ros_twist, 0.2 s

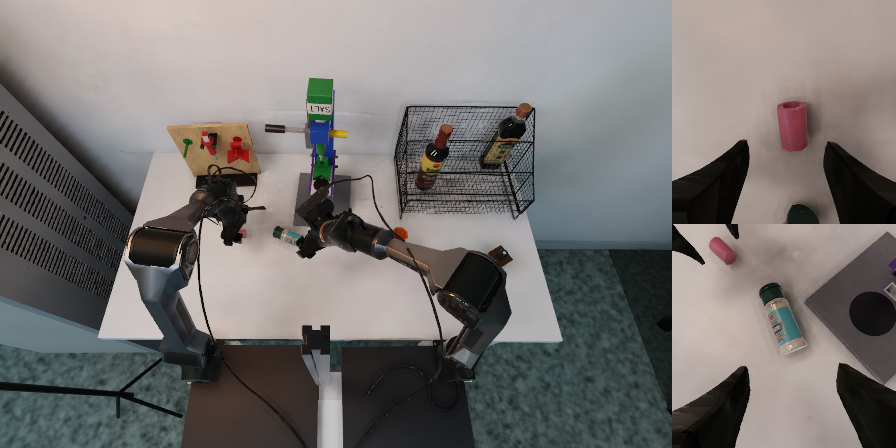R 282 46 132, 35 36 -87, 73 -69 1, 65. L 338 255 49, 3 1 -100, 99 -12 3, 54. Camera -110 0 965, 46 -2 -89, 0 -100 2

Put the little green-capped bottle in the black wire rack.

right_twist: {linear: {x: 0.000, y: 0.000, z: 0.000}, angular: {x: 0.00, y: 0.00, z: 0.00}}
right_gripper: {position: 0.066}
left_twist: {linear: {x: -0.002, y: 0.003, z: -0.009}, angular: {x: -0.02, y: 0.10, z: 0.16}}
left_gripper: {position: 0.054}
